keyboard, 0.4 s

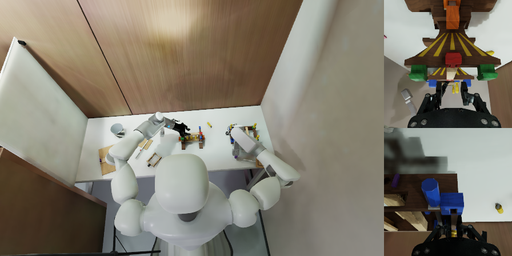R 239 1216 698, -1 86 50, -100 0 -3, 8. L -56 1165 683, 71 70 5, -6 -1 100, 30. Camera 1298, -2 85 52, 100 3 0

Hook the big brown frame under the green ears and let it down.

R> a16 r40 s1 k1 e1 j6 x8 L> a43 r1 s3
